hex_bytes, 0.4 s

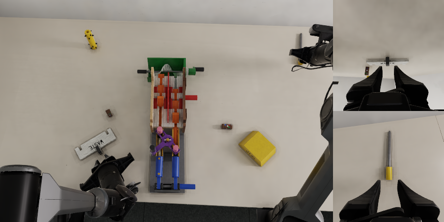R 491 780 519, 11 88 46, 97 0 -23, 32. L -198 785 156, -39 71 59, -84 0 -55, 23. Camera 840, -1 93 38, 100 1 0

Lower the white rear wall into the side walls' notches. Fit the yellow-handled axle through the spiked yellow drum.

800800800800800800A917F47F68348097E581EC0C
